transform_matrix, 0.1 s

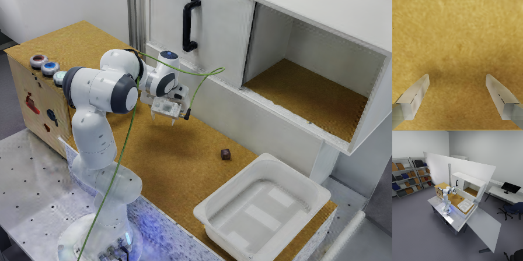R 433 176 40, 0 8 -100, 47 -88 -7, 80. Camera -566 -824 1199, 59 48 -65, 67 -74 6
matrix: 0.884 0.467 0.002 0.433 0.465 -0.882 0.077 0.176 0.038 -0.067 -0.997 0.040; gripper: 0.080

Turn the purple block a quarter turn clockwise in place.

matrix: 0.846 0.533 0.000 0.439 0.532 -0.845 0.059 0.121 0.032 -0.050 -0.998 0.058
